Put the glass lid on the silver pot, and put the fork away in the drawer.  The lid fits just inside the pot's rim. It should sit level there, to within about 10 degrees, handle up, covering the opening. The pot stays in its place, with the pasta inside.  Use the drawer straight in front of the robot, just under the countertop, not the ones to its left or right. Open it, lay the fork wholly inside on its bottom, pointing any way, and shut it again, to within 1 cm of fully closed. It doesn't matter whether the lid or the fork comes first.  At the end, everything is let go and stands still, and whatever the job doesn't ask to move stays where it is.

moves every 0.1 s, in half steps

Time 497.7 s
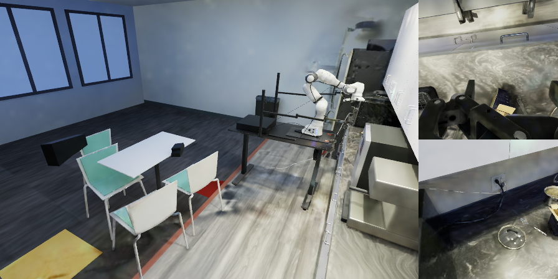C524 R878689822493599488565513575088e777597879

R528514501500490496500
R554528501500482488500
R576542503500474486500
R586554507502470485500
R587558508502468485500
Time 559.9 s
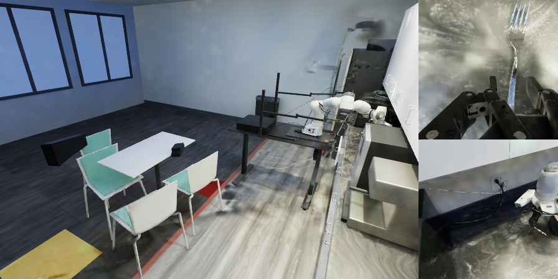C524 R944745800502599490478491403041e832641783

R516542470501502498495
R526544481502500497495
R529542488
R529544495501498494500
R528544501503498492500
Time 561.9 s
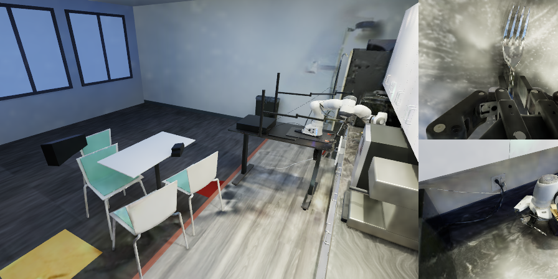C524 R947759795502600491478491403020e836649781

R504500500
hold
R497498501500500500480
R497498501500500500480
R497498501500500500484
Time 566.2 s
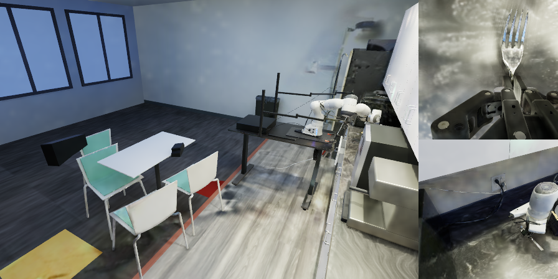C524 R944758817501600492451494413009e840647783

R507508497
R508504495
R509502494
R509502494
R509502494
R510502492
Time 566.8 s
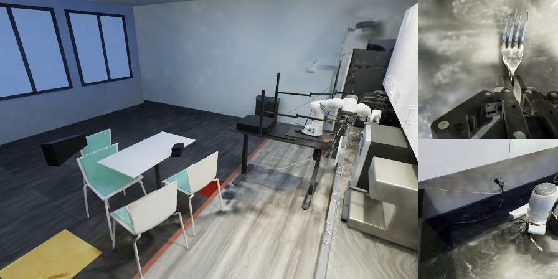C524 R944759817501600492451493413009e840647784

R508502491
R507500493
R503500495
R500498496
hold
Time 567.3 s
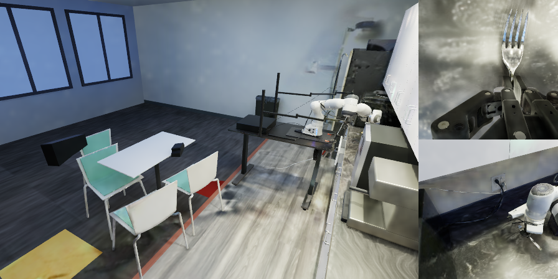C524 R946759816500599490450491414009e842647784

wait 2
R496500502
R496500502
R496500502
R496500502
R496500502
R496500502
R496500502501500498522
R496500502501500498522
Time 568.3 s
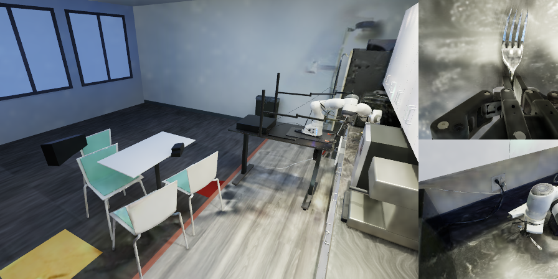C524 R946759816500599489450491414015e842647784

R496500502501500498520
R499500502501500498511
hold
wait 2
R503498502
R503498502
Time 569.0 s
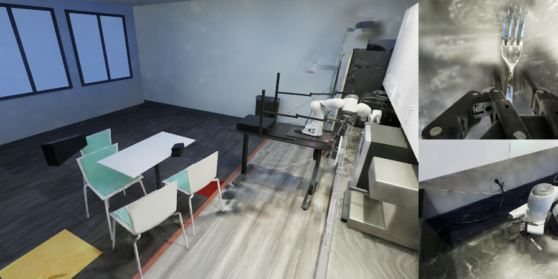C524 R945759816500599490450491414031e842647784

R503498502
hold
hold
R493470503496498491508
R485444509493498481508
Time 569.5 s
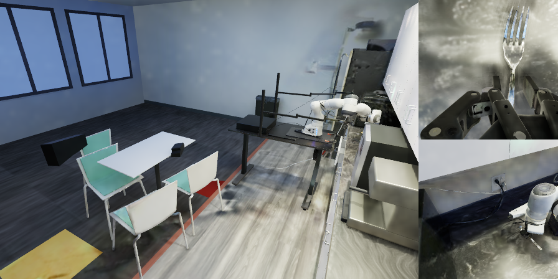C524 R945758817502599490450492414036e840646784

R465436518488498471508
R446438523483498463500
R429456526481498459500
R423468529481498459500
R442478520486500470500
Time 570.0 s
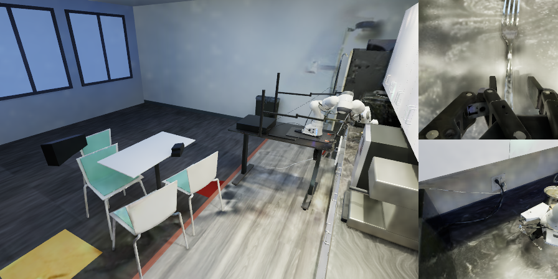C524 R937750822525595482451496413041e827638783

R452478517486500473500
R468474510486502473500
R478470509486502470500
R486472503489502476500
R491474499489502479500
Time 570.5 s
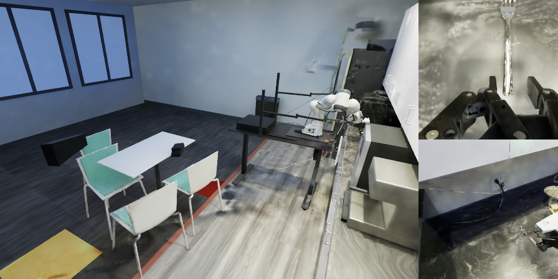C524 R928749827538589477451498413041e818634783

R499472494491502480500
R501472494491502480500
R504472493493502481500
R504472493492502483500
R505472492492502483500
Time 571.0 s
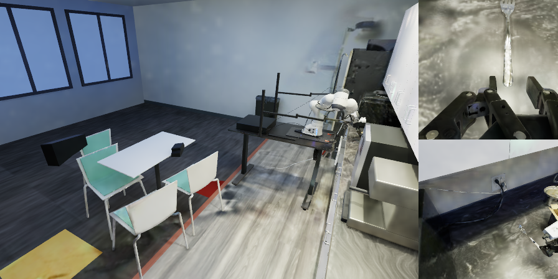C524 R924748829545586475452500412041e815633783

R506472490490504482500
R511474486491504485500
R516476482493504489500
R522476476494506491500
R525476475494506491500
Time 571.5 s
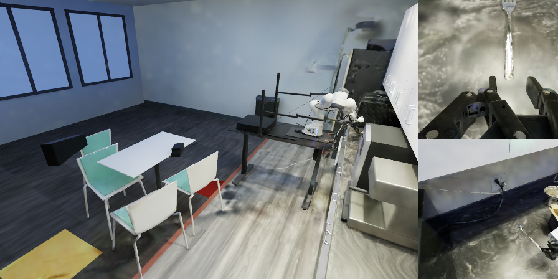C524 R922747831549584475452501412041e813632784

R528476475494506491500
R527476477494506491500
R524480477494504494500
R518486483496504495500
R513494487
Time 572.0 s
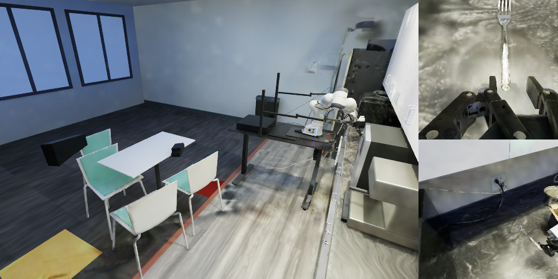C524 R925744828551581471450500413041e813631784

R506500494
hold
R501504503
R501504503
R501504503
R501504503
R501504503
R501504503
R501504503
R501504503
hold
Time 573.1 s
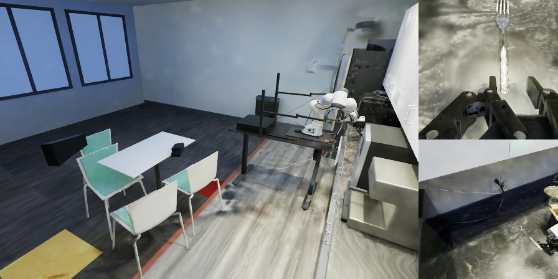C524 R925744828551581471450500413041e813631784

hold
hold
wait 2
R507522497
R510540495
R515550495
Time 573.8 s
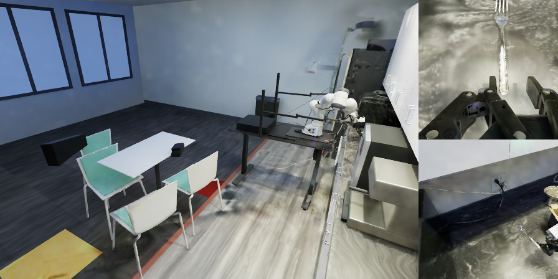C524 R926748827551581470450500413041e815632784

R514538500
R513534501502498501500
R511528502
R509528501
R505522503
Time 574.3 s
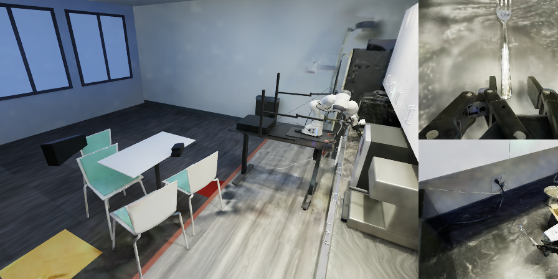C524 R927754826551581470450499413041e819636782

R504520505
R503518507
R503520507
R501520506
R501518506503500499495
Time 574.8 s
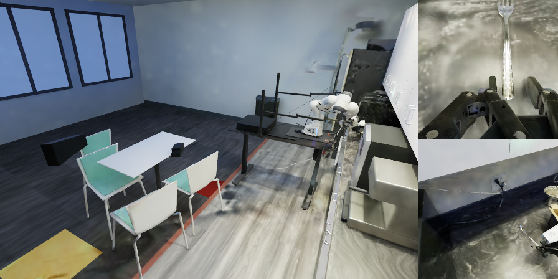C524 R928757826551581470451499413041e820638781

R501516506503500499495
R501510506503500499492
R500506507503500499495
R500504507
R500502507
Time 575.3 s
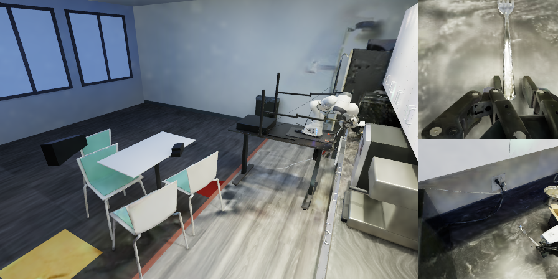C524 R928758825551581471450500413031e821640781

R500502507
R499502506
R500502504
hold
hold
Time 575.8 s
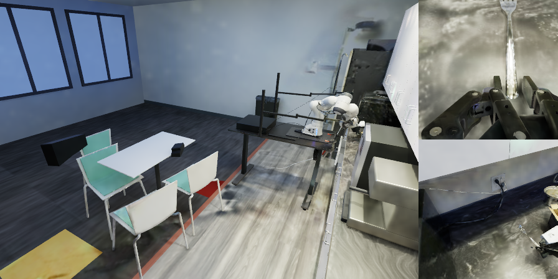C524 R928759826551581472451501413031e820641780

hold
R498500499497500501495
R498500499497500501495
hold
hold
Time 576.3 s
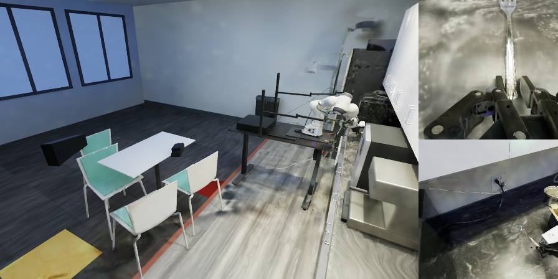C524 R928759826551581471450500413026e821641780

hold
hold
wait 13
R500498500500500500474
R500498500500500500474
R500498500500500500478
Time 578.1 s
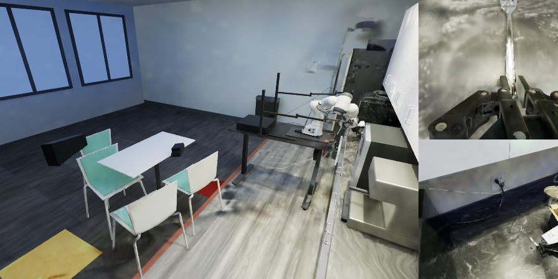C524 R928759826551581471451500413016e821641780

R498500499500500500485
R498500499500500500485
R498498499500500500485
R498498499
R498500499
R500498500
R498498499
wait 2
R498500499
R498498499
R498480499502500504490
R498460499506500506490
R490432508511502516490
R481410519517502525490
R464416539519504531490
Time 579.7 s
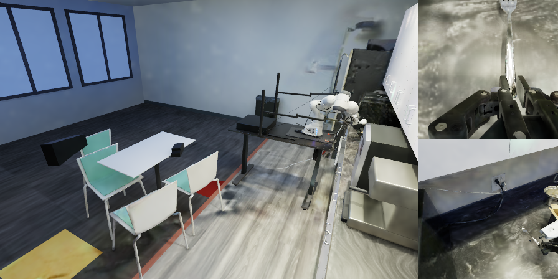C524 R927750828544586474448501415016e817636782

R451428552520506532490
R448450552517504530490
R445456553517504530490
R445456550517504530490
R442452551518502528490
